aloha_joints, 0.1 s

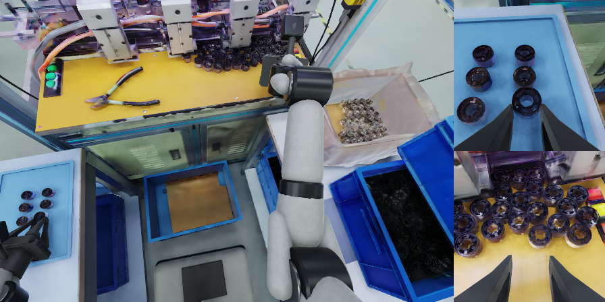R joints -13 -8 15 -95 -12 57 -8, 652 -266 244, 78 -12 -62, -15 -99 0, 33. L joints 4 67 -41 -87 58 -25 8, 379 388 34, 85 0 -53, -1 -100 0, 24. Camera 268 -40 652, 37 -14 -92, -16 -98 9
[0.061, 1.168, -0.724, -1.518, 1.018, -0.439, 0.138, 0.27, -0.234, -0.145, 0.257, -1.660, -0.216, 0.991, -0.132, 0.37]

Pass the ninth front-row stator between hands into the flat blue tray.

[0.064, 1.168, -0.722, -1.518, 1.018, -0.442, 0.142, 0.22, -0.236, -0.146, 0.264, -1.655, -0.219, 0.984, -0.121, 0.37]
